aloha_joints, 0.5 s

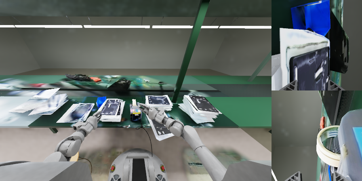R joints -75 -19 -5 -91 104 -40 4, 443 -25 173, 71 70 -6, -5 -4 -100, 37. L joints 101 10 -19 -116 -108 14 16, 392 351 125, 95 -4 -31, 31 -1 95, 33. Base. Camera -119 25 672, 87 0 -50, 0 -100 0
[1.770, 0.177, -0.326, -2.017, -1.880, 0.250, 0.273, 0.27, -1.315, -0.326, -0.079, -1.595, 1.810, -0.693, 0.063, 0.31, 0.000, 0.000, 0.000]

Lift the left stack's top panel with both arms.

[1.777, 0.193, -0.373, -1.940, -1.899, 0.329, 0.162, 0.27, -1.286, -0.317, -0.116, -1.580, 1.801, -0.713, 0.071, 0.32, 0.000, 0.000, 0.000]
